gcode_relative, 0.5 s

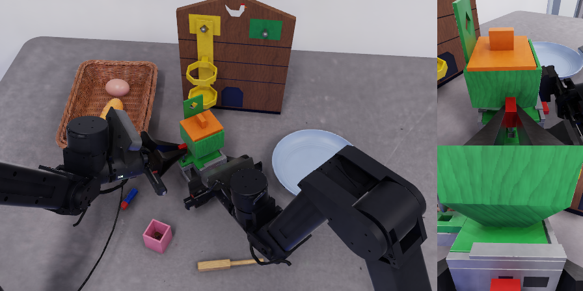R 391 54 55, 79 57 -20, 59 -81 0, 60. L 365 99 124, 55 -79 -27, -82 -57 0, 9. Camera -131 -16 743, 64 5 -77, 9 -100 0

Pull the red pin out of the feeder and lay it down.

T1 G91 G1 X0.0 Y0.0 Z0.0 A0.0 B0.0 C0.0 S18.2
T2 G91 G1 X-39.8 Y46.7 Z-3.3 A10.3 B14.7 C8.1 S0.0
